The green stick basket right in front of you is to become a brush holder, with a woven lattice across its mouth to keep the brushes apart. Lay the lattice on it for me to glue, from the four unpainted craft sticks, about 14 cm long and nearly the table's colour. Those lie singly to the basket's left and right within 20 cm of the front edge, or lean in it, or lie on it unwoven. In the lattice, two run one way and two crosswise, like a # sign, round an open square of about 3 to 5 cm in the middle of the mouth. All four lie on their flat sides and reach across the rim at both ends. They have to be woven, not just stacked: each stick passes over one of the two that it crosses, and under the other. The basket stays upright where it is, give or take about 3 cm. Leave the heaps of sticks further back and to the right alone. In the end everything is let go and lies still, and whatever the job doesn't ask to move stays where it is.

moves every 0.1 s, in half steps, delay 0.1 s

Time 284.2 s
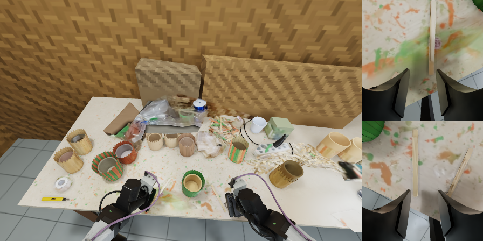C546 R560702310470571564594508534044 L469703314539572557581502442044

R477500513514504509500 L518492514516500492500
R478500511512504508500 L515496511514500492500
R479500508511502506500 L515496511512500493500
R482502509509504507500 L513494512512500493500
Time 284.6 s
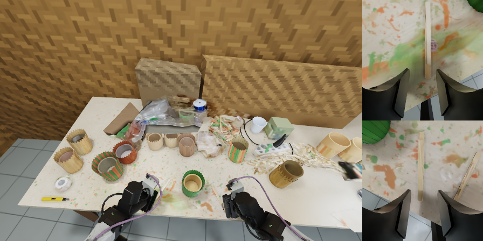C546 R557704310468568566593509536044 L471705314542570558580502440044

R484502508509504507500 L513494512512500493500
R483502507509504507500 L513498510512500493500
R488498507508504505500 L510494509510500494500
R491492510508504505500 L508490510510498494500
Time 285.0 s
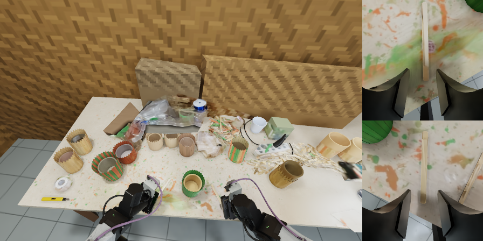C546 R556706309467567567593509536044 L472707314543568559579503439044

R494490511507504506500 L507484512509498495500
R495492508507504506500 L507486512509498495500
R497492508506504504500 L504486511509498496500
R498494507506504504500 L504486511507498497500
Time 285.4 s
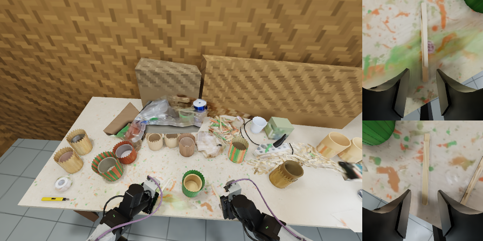C546 R555706310467565568593509536044 L473707314544567560579503439044

R496492506503504503500 L503488507507498497500
R497494503 L502492506
R497496503 L501496504
R499496503
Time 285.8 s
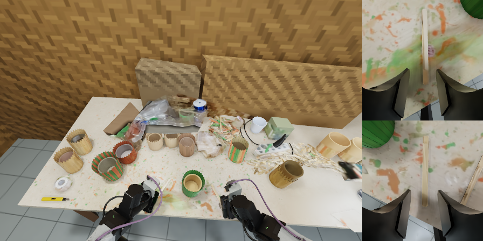C546 R555705310467564569593510535044 L473705315545564562579504439044

R498496501
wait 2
L507504506496500501500
L513506512496498500500
L518502519
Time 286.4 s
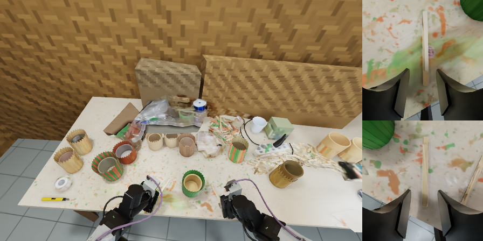C546 R555705311467564570593510535044 L474705316545564563579504439044

L517498521
L513486523
L514480525505496496500
L517478528505496496500
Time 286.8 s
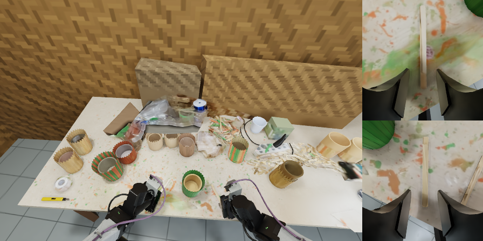C546 R555705311467564570593510535044 L475709316543567560580502440044

L520480529
L520476529
L515472528506498498500
L514470525507498495500
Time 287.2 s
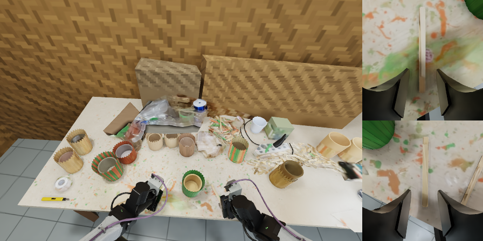C546 R555705311467564570593510535044 L476710317542569559580502441044

L511468524507498495500
L510474520505500496500
L509476518
L509476518506500498500
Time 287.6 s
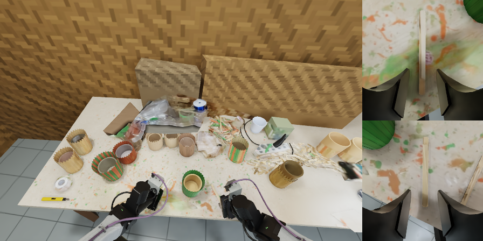C546 R555705311467564570593510535044 L477709318542568560581502441044

L508480514
L503490507
hold
hold
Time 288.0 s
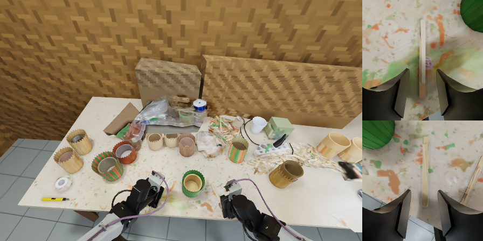C546 R555705311467564570593510535044 L478707320543566562581502441044

hold
R499506498 L497506499498500501500
R500510494497500497500 L497510499497500503500
R502514493 L499512496495500504500
R503518492496502495500 L499514496495500504500
R505520492495502493500 L497514497495500504500
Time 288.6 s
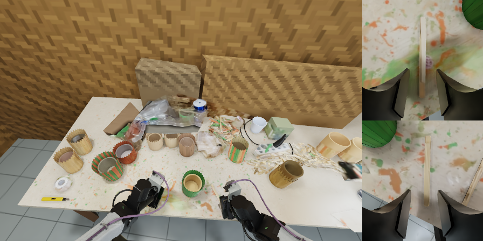C546 R554705310467565569593510536044 L477708320542568560581502441044

R507522491493502494500 L499514496495500504500
R510522492493504494500 L499514496495500504500
R510524492493504492500 L499514496495500504500
R509524490493504492500 L499512496
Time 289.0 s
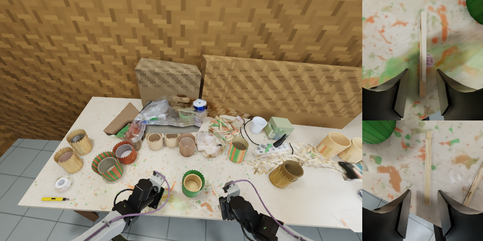C546 R554707309468566568593509536044 L477710319540571558581502441044

R512524491493502492500 L499512496494502502500
R512522493495504491500 L498514494494502502500
R510520494495504493500 L498514494494502502500
R512524493495504491500 L499514492494502502500
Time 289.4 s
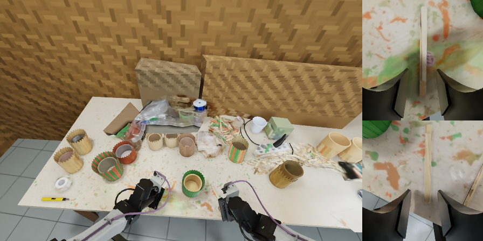C546 R554709308470569566593507535044 L477712319539573556581502441044

R514524492493502492500 L499516492493502503500
R515522494493502492500 L499514492494502502500
R514524492493502492500 L499514492494502502500
R514526492492502490500 L498516490493502503500
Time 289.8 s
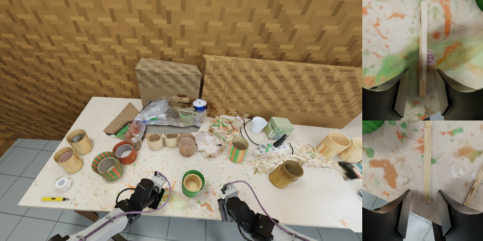C546 R555711307472571565594505535044 L476714318538575555581501441044

R514524492493502492500 L496518489493502503500
R514524492493502492500 L494522485491502505500
R500500500500500500500 L500500500500500500500
hold
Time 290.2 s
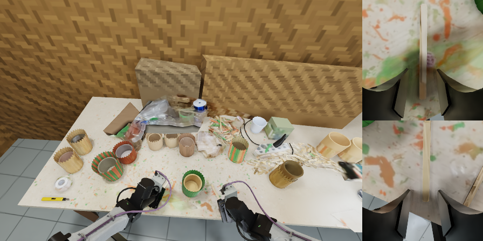C546 R556713306474573563594504535044 L477714319538574555581501441044

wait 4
R504506499499500498500
R507510495497500497500
R507512495
R510518494495500493500
R512524493493502492500
R514526492493502492500
R516526492492502490500
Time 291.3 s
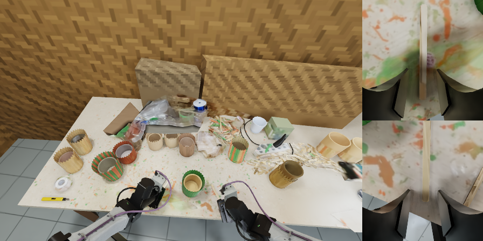C546 R556713306474574563594503535044 L477714319538574555581501441044

R500500500500500500500
hold
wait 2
L501488502504500499500
L504476505509500495500
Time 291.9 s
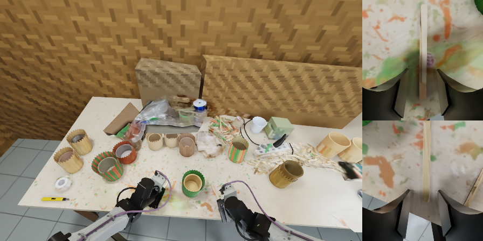C546 R556713307475574562594503535044 L477714319539574555581501441044

L501466504514500492500
L499462498516500492500
L494474490510500494500
L488490481506500498500
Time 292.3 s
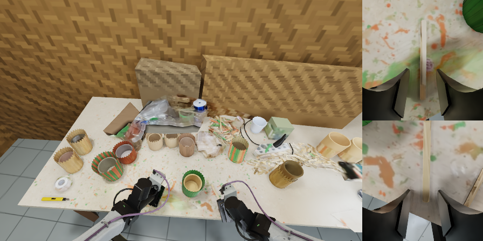C546 R556713307475574563594503535044 L478706321543566562581502442044

L485514478
L487526477493500505500
L488534479490500506500
L488532481491500505500
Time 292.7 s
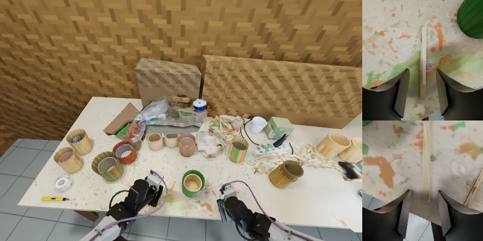C546 R556713307474574563594503535044 L478702321544562565581503442044

L489530483491500505500
L490528485493500505500
L493524488493500503500
L495514493
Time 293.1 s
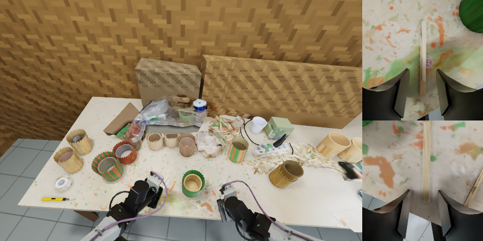C546 R556713307474574563594503535044 L477705319543564563581503442044

L499506498
L501504497
L499504498
L499504498
L501504497
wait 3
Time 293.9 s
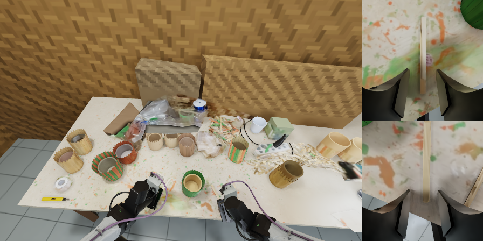C546 R556713307474574563594503535044 L477706319543566562581503442044

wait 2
L499506498498500501500
L497512497497500503500
L497512497
L497512497495502504500
L499512498
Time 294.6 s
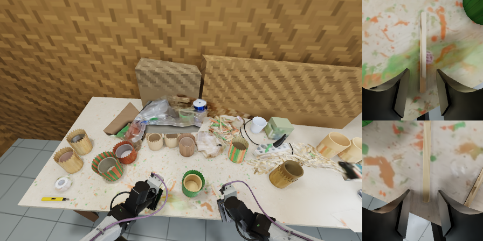C546 R556713307474574563594503535044 L476708318542568561581502441044

L499510498497502503500
L499510498497502503500
L500510500497502503500
L500508500
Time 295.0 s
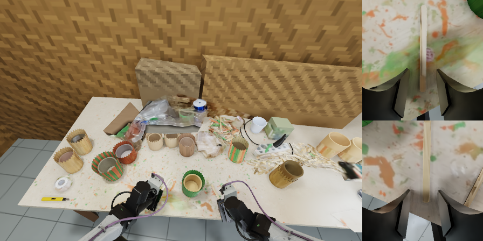C546 R556713307474574563594503535044 L475710317540571558581502441044

L500508500497502503500
L500508500497502503500
L500508500
L500508500497502503500
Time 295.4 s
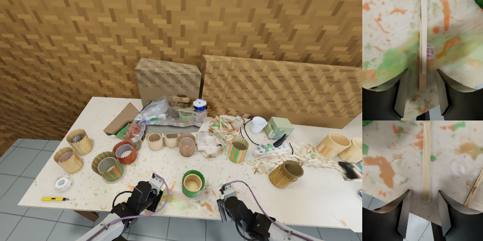C546 R556713307474574563594503535044 L475713316539573556581501441044

L499508498497502503500
L499506498
L500500500500500500500
hold
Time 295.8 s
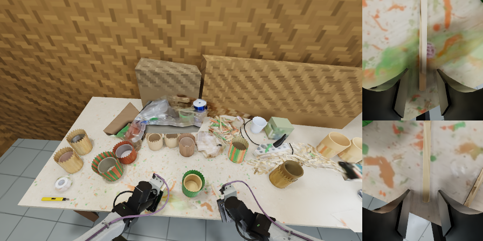C546 R556713307474574563594503535044 L475714315538574555581501441044

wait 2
L501488504506500498500
L505474507510500494500
L502462506516500492500
L501452502521500488500
L495460493518500491500
L493470488514502492500
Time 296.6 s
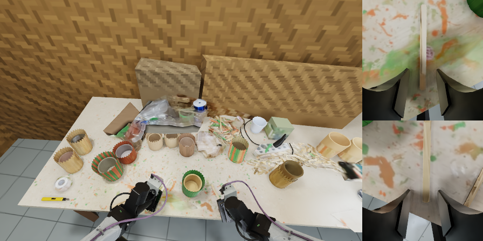C546 R556713307474574563594503535044 L475709316542568560581502442044

L494486490507502497500
L495494493
L499498496
hold
